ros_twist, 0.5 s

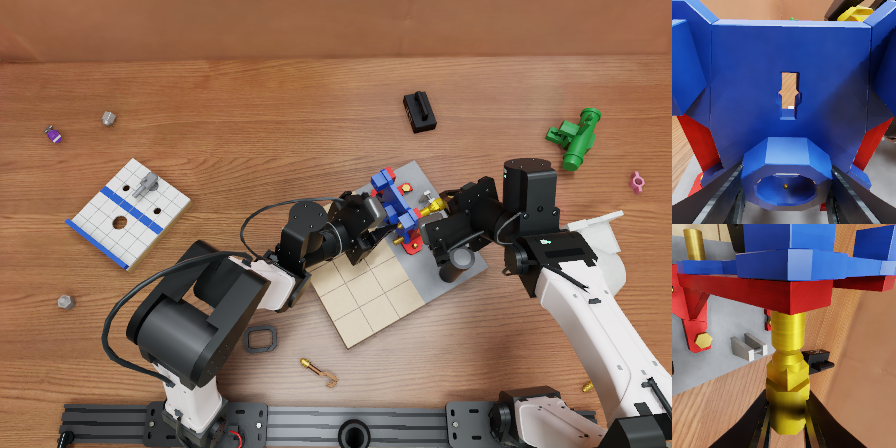R 345 -153 157, 59 39 -70, 61 34 71, 20. L 339 -54 99, 46 -85 -26, -88 -48 0, 44. Camera 25 33 888, 36 0 -93, 0 -100 0

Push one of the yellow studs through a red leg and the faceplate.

right_twist: {linear: {x: -0.027, y: 0.047, z: -0.002}, angular: {x: 0.01, y: 0.02, z: 0.01}}
right_gripper: {position: 0.000}
left_twist: {linear: {x: 0.003, y: 0.002, z: 0.000}, angular: {x: 0.00, y: 0.00, z: 0.03}}
left_gripper: {position: 0.000}
